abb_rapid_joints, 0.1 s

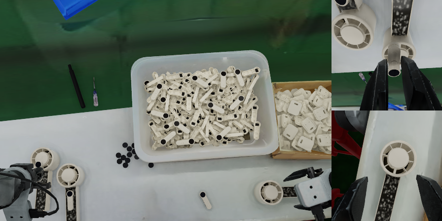R joints -30 -95 77 31 44 -63 69, 133 -300 97, -11 54 -83, 98 19 -1, 54. L joints -37 93 -25 -3 65 -77 -23, 234 276 106, 24 -4 -97, 11 99 -1, 12. Camera 149 -11 867, 26 -2 -97, -10 -100 0
T_ROB_R: MoveAbsJ [-30.0,-95.1,77.0,31.3,44.0,-63.1,69.1], vmax, fine, tool0;
T_ROB_R: g_MoveTo 54.0;
T_ROB_L: MoveAbsJ [-36.6,92.9,-25.3,-3.5,64.9,-76.8,-23.3], vmax, fine, tool0;
T_ROB_L: g_MoveTo 11.9;

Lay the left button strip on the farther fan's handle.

T_ROB_R: MoveAbsJ [-28.6,-93.6,77.7,33.6,43.6,-62.7,66.4], vmax, fine, tool0;
T_ROB_R: g_MoveTo 53.9;
T_ROB_L: MoveAbsJ [-34.0,93.5,-25.4,-3.9,67.1,-75.8,-21.2], vmax, fine, tool0;
T_ROB_L: g_MoveTo 0.0;
